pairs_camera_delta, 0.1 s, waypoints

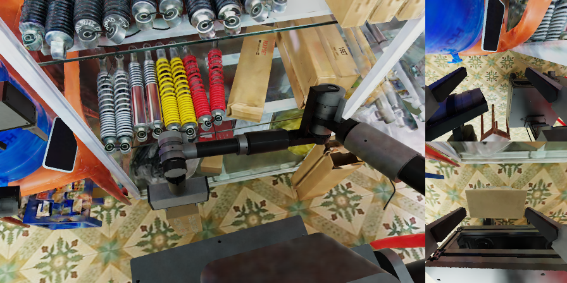R -95 192 836, -6 46 89, 98 -14 14, 82. L -416 -2 609, 3 42 91, 97 -22 7, 82. Camera 1210, 0 -45 -89

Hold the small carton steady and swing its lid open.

R: position x=-8 y=-41 z=+16 rotation rx=+7.0 ry=+1.4 rz=-0.6 grip=-1 | L: position x=+0 y=+0 z=+0
